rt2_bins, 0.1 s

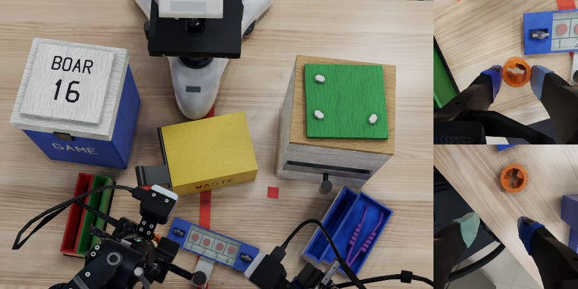R 108 -128 40, 16 22 -96, 81 -59 0, 40. L 188 80 47, 31 -11 -95, -39 -92 -2, 28. Camera 58 -25 903, 33 1 -94, 4 -100 0

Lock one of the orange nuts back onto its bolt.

0 128 128 128 128 128 128 153 130 124 131 128 129 141 255
